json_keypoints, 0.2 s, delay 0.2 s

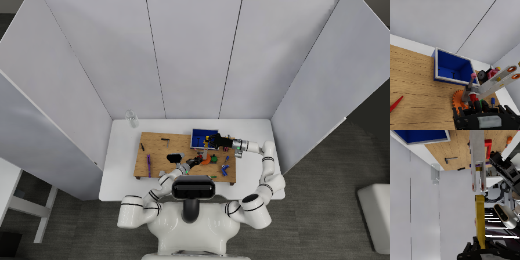R 406 -82 379, 19 98 -1, -98 19 0, 14. L 362 -29 199, 63 -49 -60, -15 -84 53, 22. Camera -162 13 1510, 48 -2 -87, -1 -100 2
{"right": {"points": [382.9, -200.0, 380.7, 422.3, -85.4, 379.2, 389.3, -79.0, 379.3]}, "left": {"points": [286.7, 30.0, 271.8, 358.9, -46.5, 210.3, 365.2, -11.5, 188.4]}}

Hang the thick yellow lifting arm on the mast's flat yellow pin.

{"right": {"points": [383.0, -200.0, 380.8, 415.7, -84.1, 379.3, 396.1, -80.3, 379.3]}, "left": {"points": [294.1, 24.4, 265.1, 366.4, -52.0, 203.7, 372.7, -17.3, 181.9]}}
